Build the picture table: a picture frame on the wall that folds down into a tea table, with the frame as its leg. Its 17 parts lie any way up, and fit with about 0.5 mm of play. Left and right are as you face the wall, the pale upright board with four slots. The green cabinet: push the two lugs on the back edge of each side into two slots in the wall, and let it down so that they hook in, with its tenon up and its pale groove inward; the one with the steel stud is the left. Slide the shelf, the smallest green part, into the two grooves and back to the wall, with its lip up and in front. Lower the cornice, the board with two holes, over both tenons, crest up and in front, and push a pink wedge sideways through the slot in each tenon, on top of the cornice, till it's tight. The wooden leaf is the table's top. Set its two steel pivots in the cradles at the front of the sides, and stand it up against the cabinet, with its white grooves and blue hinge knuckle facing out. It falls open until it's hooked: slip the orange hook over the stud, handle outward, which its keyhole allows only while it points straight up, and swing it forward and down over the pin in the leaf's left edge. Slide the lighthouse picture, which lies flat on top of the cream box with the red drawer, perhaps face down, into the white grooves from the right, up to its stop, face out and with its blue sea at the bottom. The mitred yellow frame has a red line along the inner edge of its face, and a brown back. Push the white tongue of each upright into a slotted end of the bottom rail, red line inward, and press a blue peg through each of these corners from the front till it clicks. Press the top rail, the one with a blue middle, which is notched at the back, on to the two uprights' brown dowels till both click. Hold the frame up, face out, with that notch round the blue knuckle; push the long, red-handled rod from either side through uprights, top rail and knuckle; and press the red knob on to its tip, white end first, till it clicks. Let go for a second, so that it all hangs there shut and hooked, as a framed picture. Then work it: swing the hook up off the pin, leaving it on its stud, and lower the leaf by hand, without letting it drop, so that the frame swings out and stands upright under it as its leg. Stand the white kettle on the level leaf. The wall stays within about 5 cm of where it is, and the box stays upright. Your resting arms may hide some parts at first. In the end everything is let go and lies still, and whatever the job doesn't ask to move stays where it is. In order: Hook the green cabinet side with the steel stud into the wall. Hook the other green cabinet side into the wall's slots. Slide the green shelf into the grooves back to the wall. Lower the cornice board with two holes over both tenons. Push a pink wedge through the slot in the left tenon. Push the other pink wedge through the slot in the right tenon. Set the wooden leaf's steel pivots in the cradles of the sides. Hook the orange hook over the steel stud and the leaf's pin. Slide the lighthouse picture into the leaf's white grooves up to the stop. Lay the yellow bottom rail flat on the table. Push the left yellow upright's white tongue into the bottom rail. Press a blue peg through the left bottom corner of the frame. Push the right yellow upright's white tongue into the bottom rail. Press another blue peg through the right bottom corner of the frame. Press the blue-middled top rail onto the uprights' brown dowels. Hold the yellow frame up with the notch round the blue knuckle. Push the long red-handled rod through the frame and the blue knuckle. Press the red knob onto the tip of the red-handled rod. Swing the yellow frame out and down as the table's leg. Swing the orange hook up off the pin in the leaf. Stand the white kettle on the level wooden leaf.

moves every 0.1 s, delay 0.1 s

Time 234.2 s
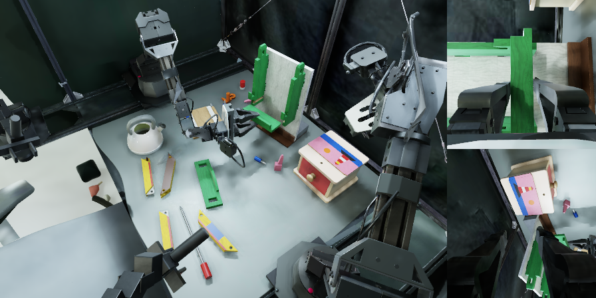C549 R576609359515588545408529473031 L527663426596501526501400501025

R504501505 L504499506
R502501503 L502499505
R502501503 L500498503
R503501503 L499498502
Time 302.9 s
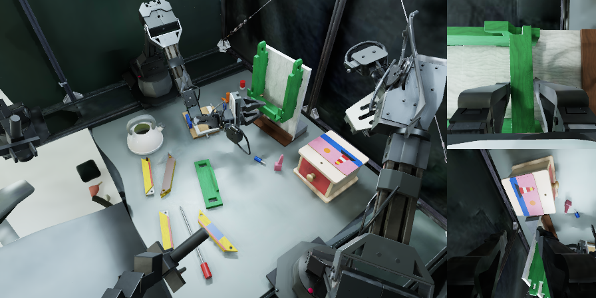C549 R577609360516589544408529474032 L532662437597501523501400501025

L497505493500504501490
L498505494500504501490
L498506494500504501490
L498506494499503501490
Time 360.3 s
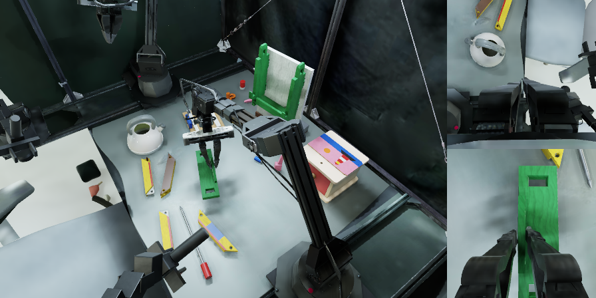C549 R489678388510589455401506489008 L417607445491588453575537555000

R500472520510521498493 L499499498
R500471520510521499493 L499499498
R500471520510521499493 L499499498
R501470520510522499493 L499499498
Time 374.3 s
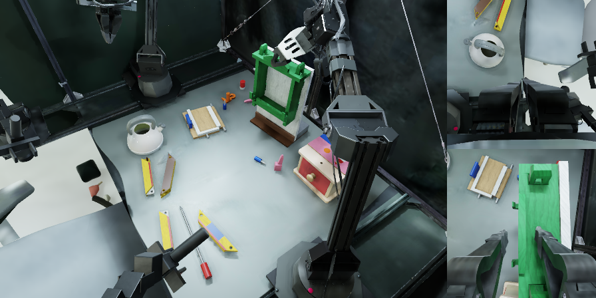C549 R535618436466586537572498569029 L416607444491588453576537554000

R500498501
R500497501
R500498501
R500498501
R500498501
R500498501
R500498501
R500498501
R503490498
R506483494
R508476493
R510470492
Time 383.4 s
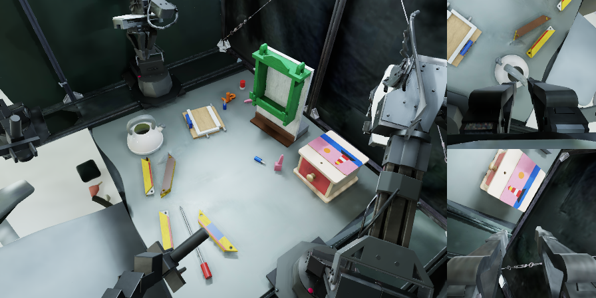C549 R575608362518588543531453583030 L445617437507593465546528584014

R502503504 L540514504504485502500
R503503504 L539513507504485502505
R502502504 L539513510504486502500
R502502504 L538513512504486503500
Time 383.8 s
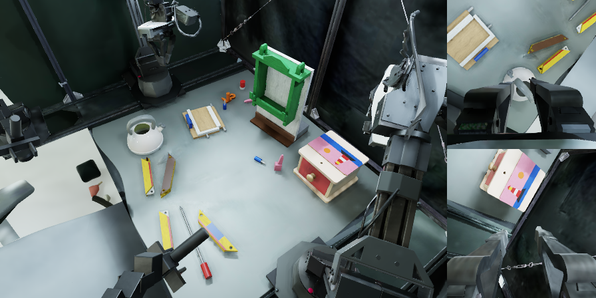C549 R575608362518588544531453583030 L459622438510595472529524593020

R502503504 L538513514503485503500
R502503504 L537513516503485503500
R502503504 L536513517503486503500
R502502504 L524509513502491502500
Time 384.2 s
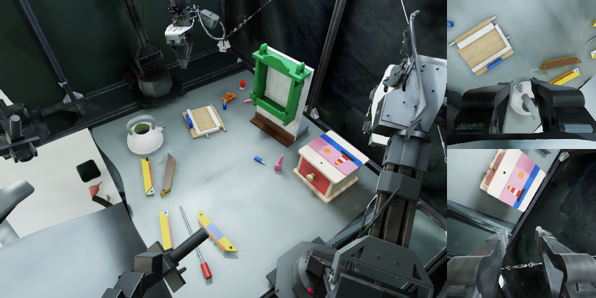C549 R575608362518588544531453583030 L472626443511597478511521597020

R502503504 L523508515501491503508
R502503504 L526510518501489503508
R502503504 L532512523502486503505
R502502503 L523508517502490502500
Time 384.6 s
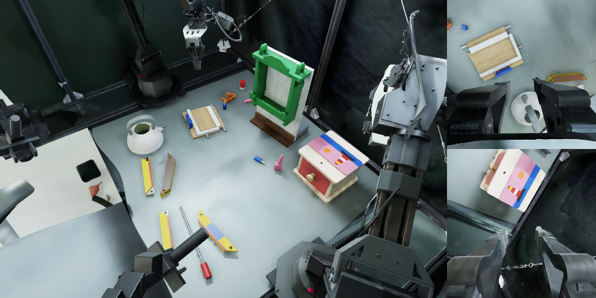C549 R575608363518588543531453583030 L482630449510598481497519598028

R501501503 L521509519502490503505
R501502502 L523510523501489503500
R501502502 L529511529501486503500
R501502502 L521507522501490502500
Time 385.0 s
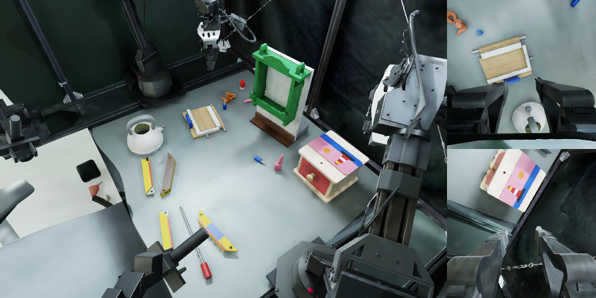C549 R575608363518588543531453583030 L490635457508599485483516597032

R501502502 L518508522501490503500
R501502502 L519508525500490503500
R501502502 L524510532501487503500
R502501502 L518505525500490501500
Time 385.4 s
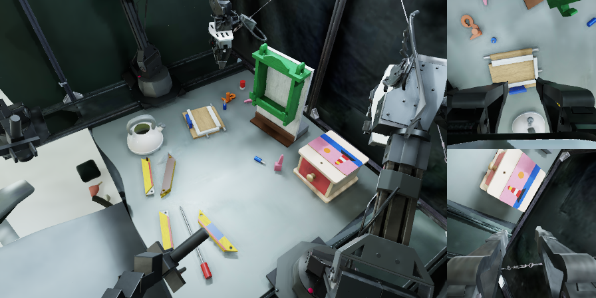C549 R575608363518588543531453583030 L497639465505599488471513595032

R501502502 L516506524500491502508
R501501502 L517507527500490502508
R501501502 L520510534500487503500
R501501502 L515505526500490502500
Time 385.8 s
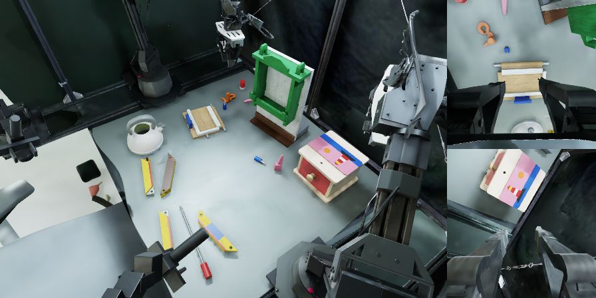C549 R575608363518589543531453583030 L503643474502599489458511590040

L514505525500491501500
L514507528499490502500
L516510535499488503500
L512505528499490501500
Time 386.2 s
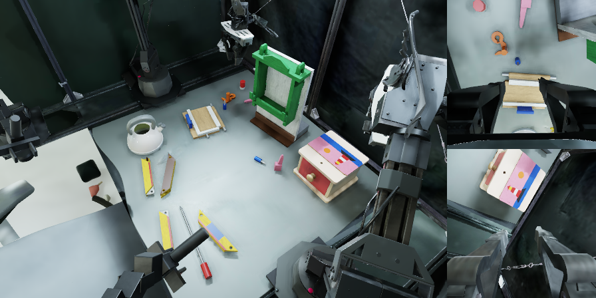C549 R575608363518589543531454583030 L508648484499599489447509585040

L515510518499495502500
L521516512499498504500
L524520511499498505500
L525521507499500504500
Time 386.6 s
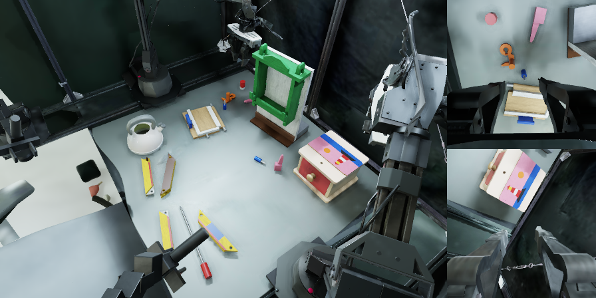C549 R575608363518589543531454583030 L514655490493599489443505582040

L526523501499503504500
L528524497499505503500
L520515497499504501500
L518516496499504501500
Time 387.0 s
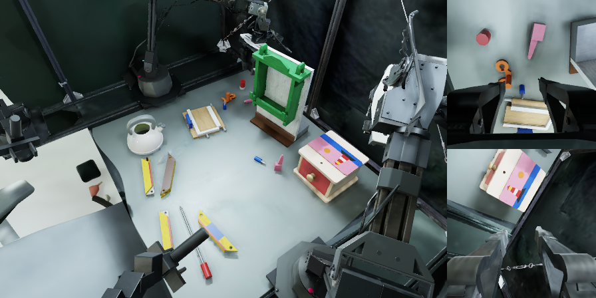C549 R575608363518589543531454583030 L522665490487598489446502584040

L520520494499505502500
L521524493499506503500
L517515493499505502500
L513511493499504501500
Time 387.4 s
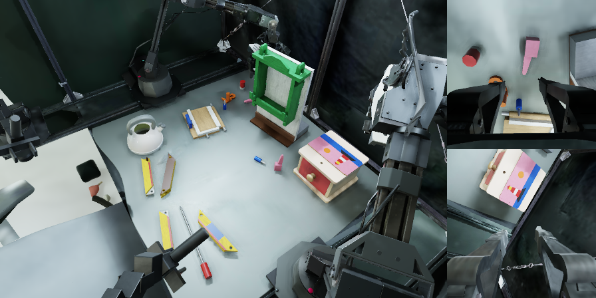C549 R575608363518589543531454583030 L529675489481598489451501587040

L510510494499503500500
L509509494499503500500
L509506495499503500500
L508503495
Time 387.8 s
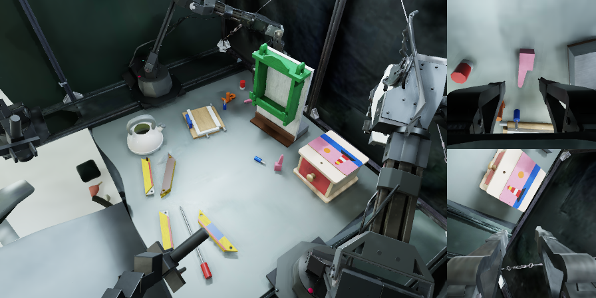C549 R575608363518589543531454583030 L532682489478597489453500588040

L506499495
L506498496499502499500
L506497495
L505497496
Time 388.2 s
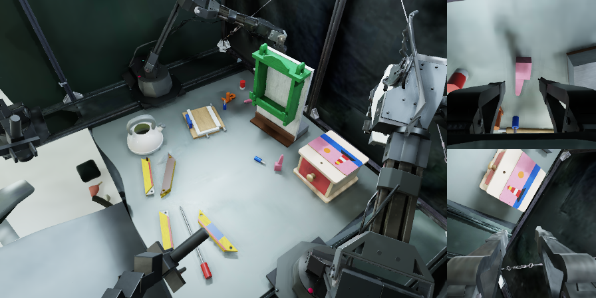C549 R575608363518589543531454583030 L533685488476597489455499589040

L505497496499502499500
L505495496
L504492495
L503490496
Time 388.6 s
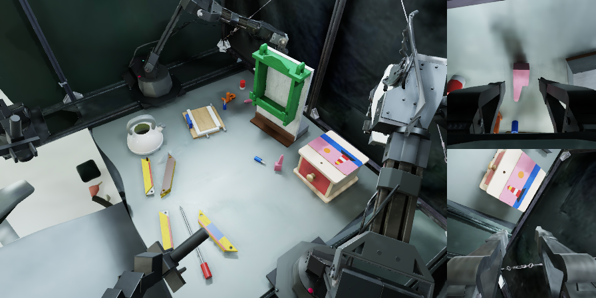C549 R575608363518589543531454583030 L534687488475596489456499590040

L502489496
L502489496
L502490498
L502490498
L501490498
L502490498
L501490498
L502490498
L502490498
L502490499
L502490499
L502491499
L502491499
L502491498
L502491499
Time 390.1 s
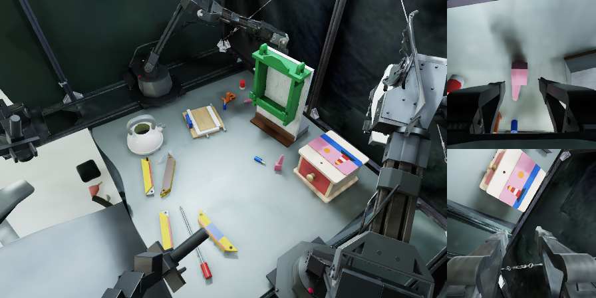C549 R575608363518589543531454583030 L534687487475596489456499590040

L501492499
L502492499
L502493499
L501493499
L502493499
L502493500
L501493500
L501492499
L501494499
L501493499
L501496499
L499500498
L499501498
L497504499
L496504499
